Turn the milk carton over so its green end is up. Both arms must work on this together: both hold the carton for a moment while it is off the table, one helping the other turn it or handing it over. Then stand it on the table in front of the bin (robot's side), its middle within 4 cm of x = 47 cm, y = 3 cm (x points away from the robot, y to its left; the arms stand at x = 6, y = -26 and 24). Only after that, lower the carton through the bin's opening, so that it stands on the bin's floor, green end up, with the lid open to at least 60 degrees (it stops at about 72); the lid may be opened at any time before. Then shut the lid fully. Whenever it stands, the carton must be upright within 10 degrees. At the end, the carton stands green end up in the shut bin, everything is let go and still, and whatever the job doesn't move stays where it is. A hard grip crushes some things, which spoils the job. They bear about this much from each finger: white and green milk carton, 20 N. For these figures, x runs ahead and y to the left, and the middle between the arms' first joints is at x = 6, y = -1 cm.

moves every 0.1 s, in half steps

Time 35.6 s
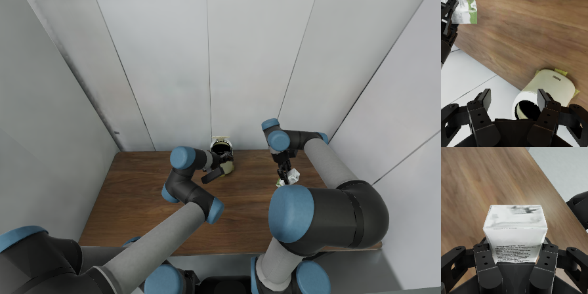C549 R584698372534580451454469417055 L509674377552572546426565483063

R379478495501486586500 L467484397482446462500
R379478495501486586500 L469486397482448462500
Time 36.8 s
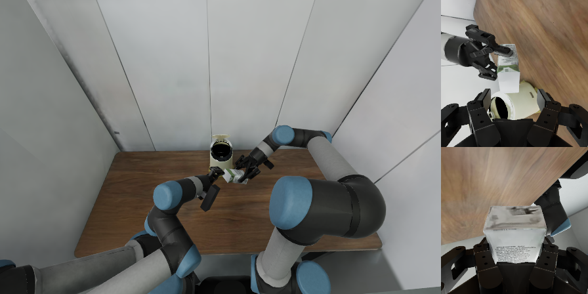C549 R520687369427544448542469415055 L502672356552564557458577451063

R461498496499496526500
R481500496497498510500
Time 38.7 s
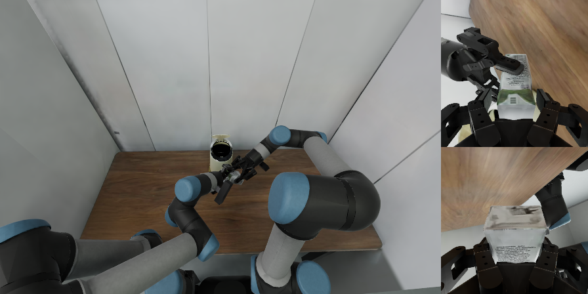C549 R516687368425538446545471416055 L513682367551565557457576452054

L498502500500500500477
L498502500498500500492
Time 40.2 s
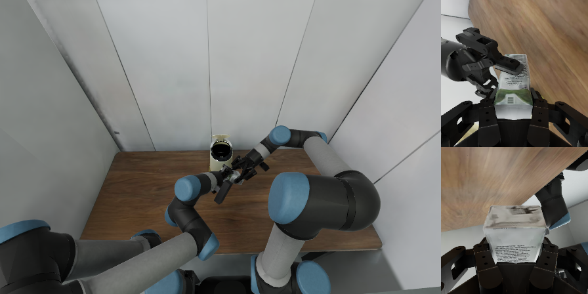C549 R516687368425538446545471416055 L513682367551565556456576451039

R506496503502500500525
R511494507502500500525
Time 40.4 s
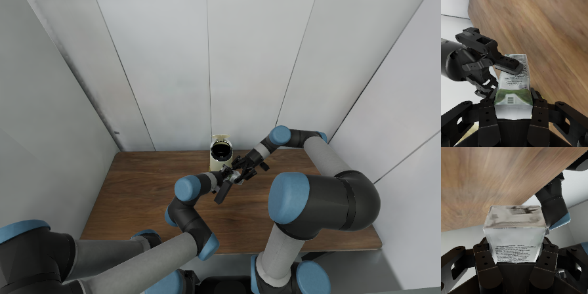C549 R516687369425538446545472416061 L513682367551565556456576451039

R530484521500500500525
R546476533500500500514
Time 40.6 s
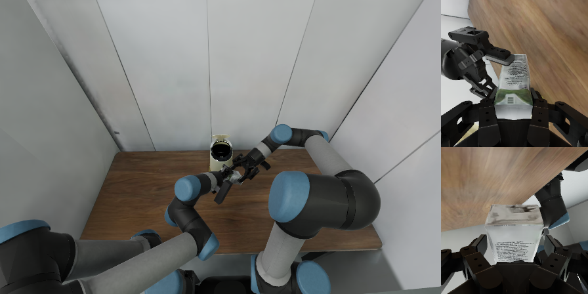C549 R519686370425538446546471416079 L513682367551566556456576451039

R574464550 L498508502501506512500
R591460557 L494518505501514524500
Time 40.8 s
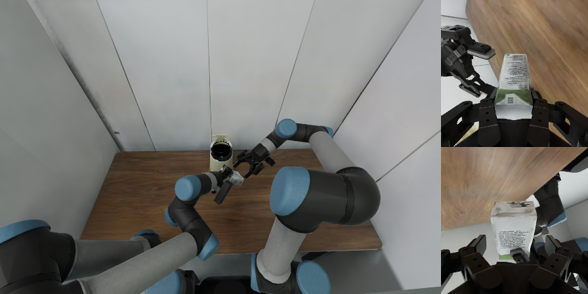C549 R525683375425538446546471416080 L513684367549568555452574452039

R608460553 L491530509500524542500
R615464544 L487534511501530550500
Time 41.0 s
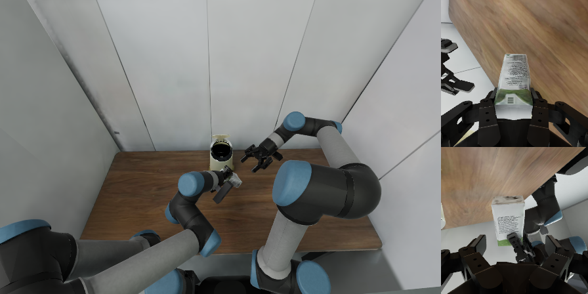C549 R535679379425538446546471416080 L512687368543574551439566456039

R618468534 L487538511502534558500
R618470532 L485538514502536560500
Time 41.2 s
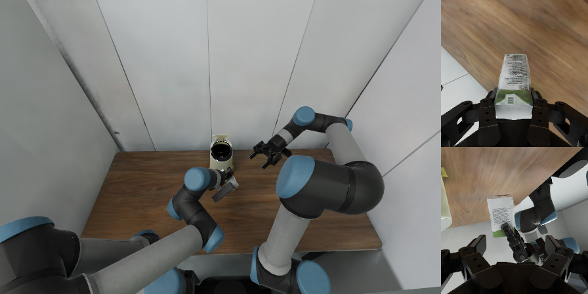C549 R545676382425538446546471416080 L510691369534581547423553464039

R601478523 L485540514501536562500
R585482519 L485538514501538562500
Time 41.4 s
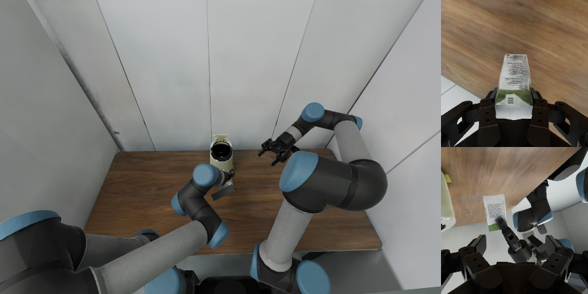C549 R554674384425538446546471416080 L508695370522587544411536474039

R547490511 L487536513502536560500
R523494506 L489534513502534558500
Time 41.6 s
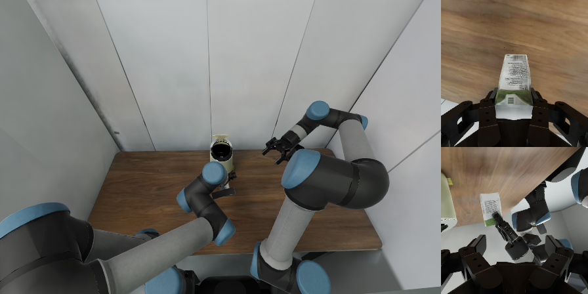C549 R558674385425538446546471416080 L507699371510590542403518484039

R504498502 L493538511503526544500
L497544508501520532500
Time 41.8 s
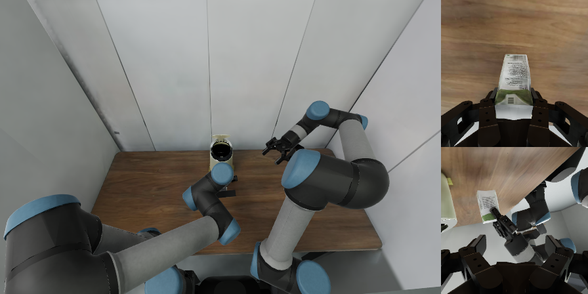C549 R558673385425538446546471416080 L506703372500591542400504492039

L501548506501510514500
L502552504501504506500
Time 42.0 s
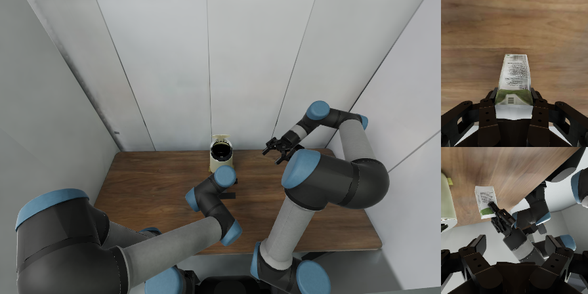C549 R558673385425538446546471416080 L506708372498591542400499495039

L504544502
L502534502
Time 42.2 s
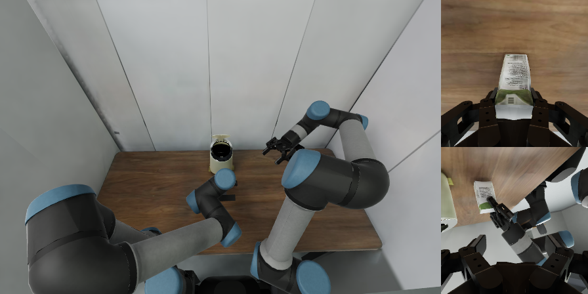C549 R559673385425538446546472416080 L506712372497591542400499495039

L502516500
L502506500
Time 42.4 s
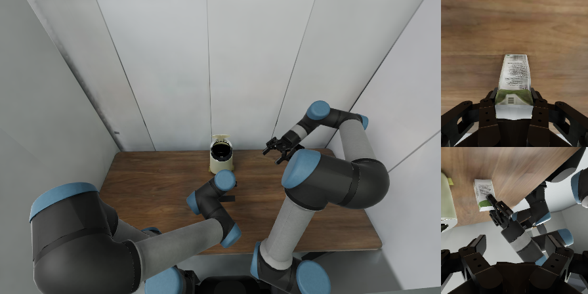C549 R559673385425538446546472416080 L506713372497591542400499495039

L502498500500500500519
L502498502500500500519
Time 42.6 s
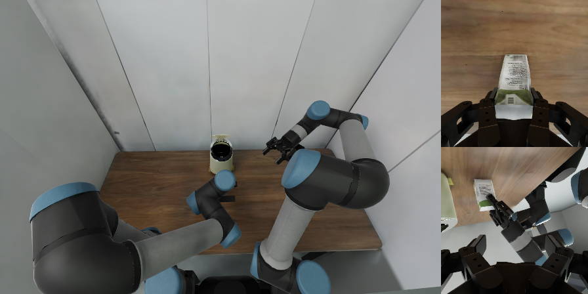C549 R559673385425538447546472416080 L506714372497591542400499495046

L502486502502500500517
L504476502502500498506
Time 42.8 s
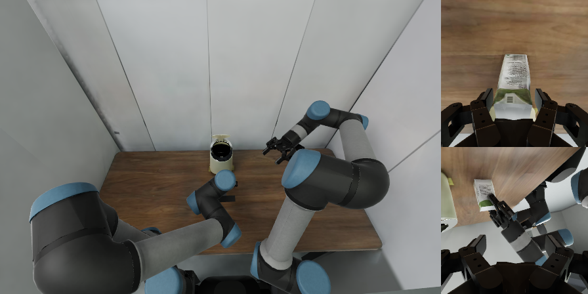C549 R559673385425538447545472416080 L506713372497591542400499495058

L502466502
L502466502
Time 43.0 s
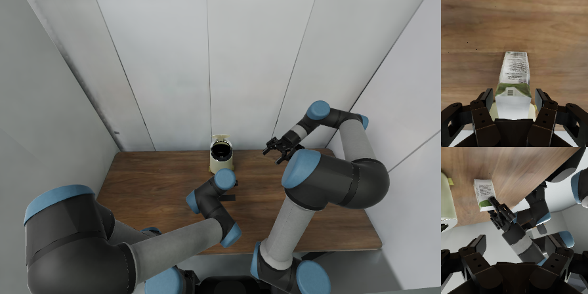C549 R559673385425538447545472416080 L506710372498591542400500495058

L502464502
L502466502
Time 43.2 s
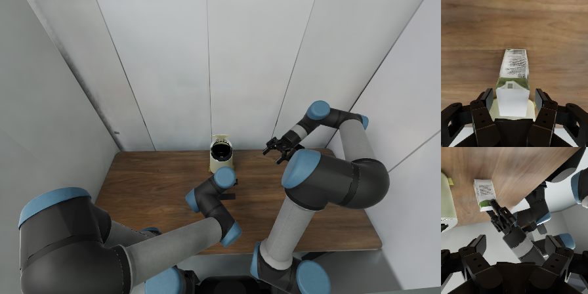C549 R559673385425538447545472416080 L506707372498591542400500495058

L502476502
L502486502
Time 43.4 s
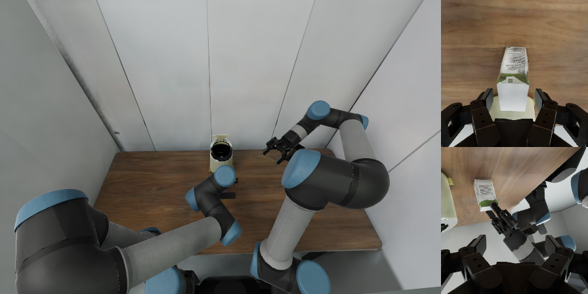C549 R559673385425538447545472416080 L506706372498591542400500495058

L502494502
L502494502
L502494502
L502494502
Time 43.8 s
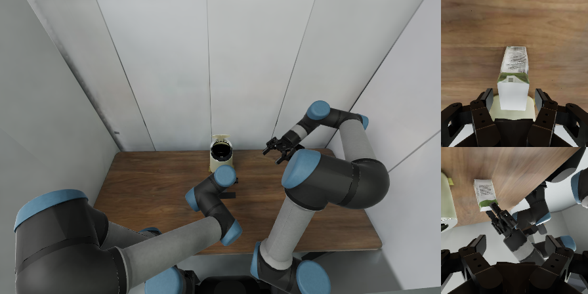C549 R559673385425538447545472416080 L506705372498591542400500495058

L502496500
hold
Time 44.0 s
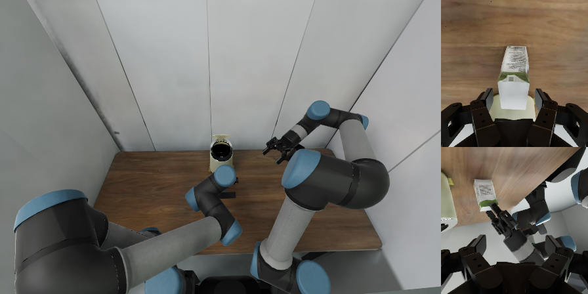C549 R559673385425538447545472416080 L506705372498591542400500495058

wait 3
L502500500
L502500502
L502500502500500500481
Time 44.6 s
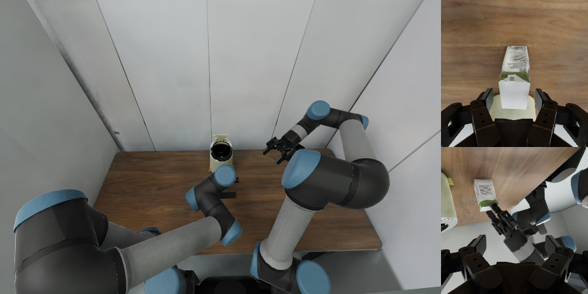C549 R559673385425538447545472416080 L506705372498591542400500495057

L502500500500500502481
L500500500500500502483
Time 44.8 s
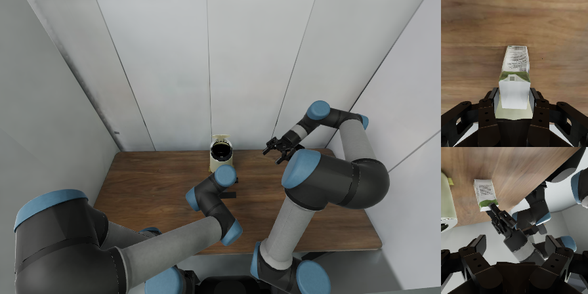C549 R559673385425538447545472416080 L506705372498591542400500495041

hold
L500476502
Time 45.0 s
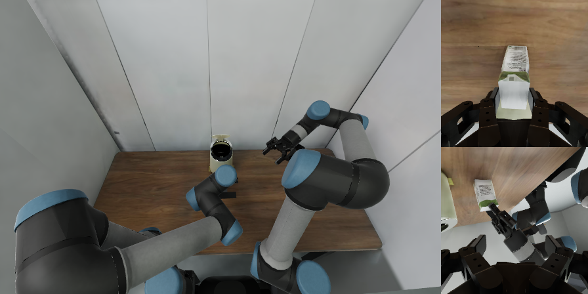C549 R559673385425538447545472416080 L506705372497591542400499495039

L500452502
L501418514510500499500
